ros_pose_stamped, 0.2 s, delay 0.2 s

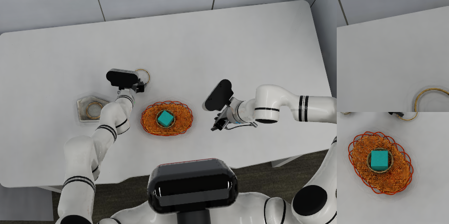R 310 -146 163, 20 20 -96, 72 -69 1, 8. L 514 114 22, 63 -14 -77, -22 -98 0, 29. Camera 17 49 1366, 27 -3 -96, -12 -99 0
right_pose: {position: {x: 0.3104, y: -0.1457, z: 0.1634}, orientation: {x: -0.910, y: -0.390, z: -0.131, w: 0.052}}
right_gripper: {position: 0.0078}
left_pose: {position: {x: 0.5143, y: 0.1141, z: 0.0225}, orientation: {x: 0.934, y: -0.104, z: 0.339, w: 0.039}}
left_gripper: {position: 0.0286}

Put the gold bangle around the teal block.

right_pose: {position: {x: 0.3105, y: -0.1457, z: 0.1633}, orientation: {x: -0.910, y: -0.390, z: -0.131, w: 0.052}}
right_gripper: {position: 0.0073}
left_pose: {position: {x: 0.5142, y: 0.1124, z: 0.0207}, orientation: {x: 0.934, y: -0.106, z: 0.339, w: 0.040}}
left_gripper: {position: 0.0302}
